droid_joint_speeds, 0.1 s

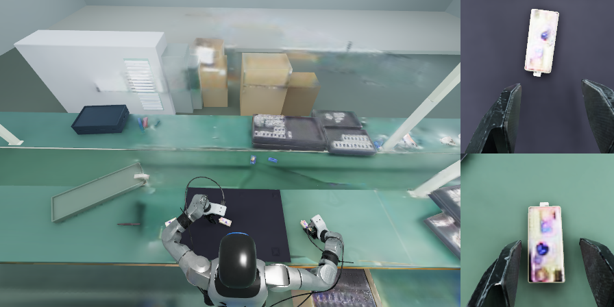R joints -4 -71 -4 34 35 10 65, 257 -378 12, 59 35 -72, 51 -86 -1, 46. L joints -67 62 -47 -9 -13 35 -88, 270 103 57, -10 -41 -91, -98 22 1, 45. Camera -100 32 1033, 64 1 -77, 3 -100 1

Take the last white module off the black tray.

[0.00, 0.00, 0.00, 0.00, 0.00, 0.00, 0.00, 0.44, -0.46, -0.38, -0.50, 0.13, -0.07, 0.01, 0.13, 0.44]
